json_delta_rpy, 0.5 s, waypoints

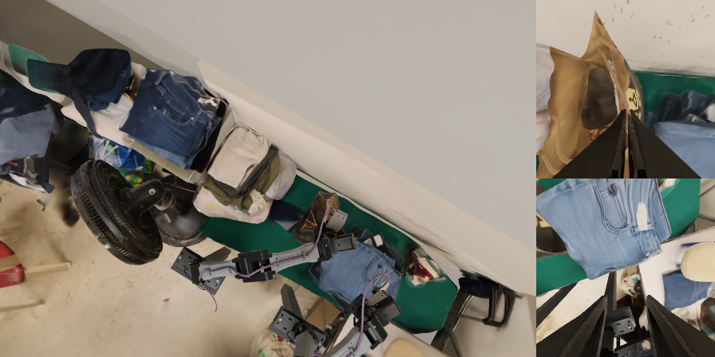R 213 -351 374, 8 -14 -99, -27 -96 11, 44. L 427 -122 255, 56 5 -83, 8 -100 -1, 2. Camera 295 92 1698, 11 6 -99, 51 -86 0

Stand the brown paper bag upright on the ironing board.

{"right": {"position": {"x": 0.1, "y": 0.0, "z": 0.1}, "rotation": {"roll": -0.1, "pitch": -0.1, "yaw": 0.0}, "grip": 0.51}, "left": {"position": {"x": -4.7, "y": 7.9, "z": -18.7}, "rotation": {"roll": 4.4, "pitch": 1.0, "yaw": 1.0}, "grip": 0.00}}
